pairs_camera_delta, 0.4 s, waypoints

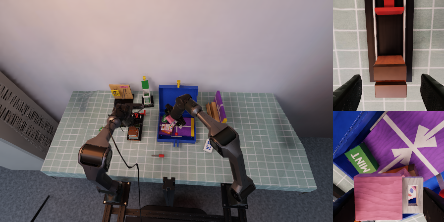R 30 51 1067, -26 45 86, 65 73 -19, 65. L -192 79 1040, 2 37 93, 100 4 -4, 61. Camera 1053, -2 -50 -86

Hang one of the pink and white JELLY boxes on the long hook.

R: position x=-27 y=+10 z=-23 rotation rx=-16.4 ry=-2.7 rz=+28.2 grip=-5 | L: position x=+28 y=+5 z=-35 rotation rx=+20.6 ry=+6.0 rz=+21.9 grip=+1
